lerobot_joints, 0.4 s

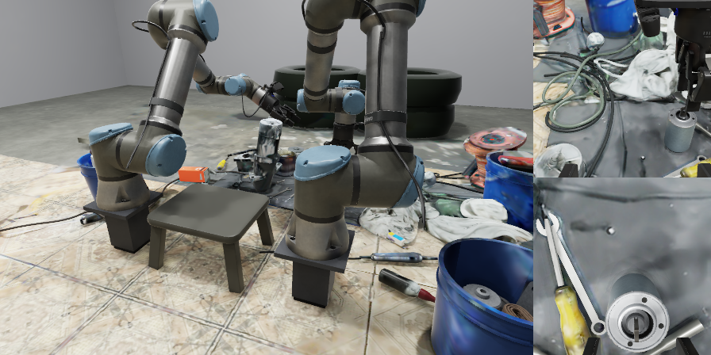R joints -72 -115 -114 -43 92 18, 544 -260 150, -1 0 -100, 0 -100 0, 50. L joints -88 -127 -89 -62 32 100, 661 -39 278, -6 -87 -50, -100 7 0, 75. Camera -655 -435 620, 85 34 -40, 37 -93 0
{"right_j1.pos": -72.3, "right_j2.pos": -114.6, "right_j3.pos": -113.7, "right_j4.pos": -43.5, "right_j5.pos": 91.6, "right_j6.pos": 17.6, "right_grip.pos": 57, "left_j1.pos": -88.0, "left_j2.pos": -127.2, "left_j3.pos": -89.4, "left_j4.pos": -62.0, "left_j5.pos": 31.6, "left_j6.pos": 100.2, "left_grip.pos": 86}

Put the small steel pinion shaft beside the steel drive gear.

{"right_j1.pos": -72.6, "right_j2.pos": -113.5, "right_j3.pos": -113.9, "right_j4.pos": -43.8, "right_j5.pos": 91.7, "right_j6.pos": 16.7, "right_grip.pos": 57, "left_j1.pos": -88.0, "left_j2.pos": -127.2, "left_j3.pos": -89.4, "left_j4.pos": -62.0, "left_j5.pos": 31.6, "left_j6.pos": 100.2, "left_grip.pos": 86}
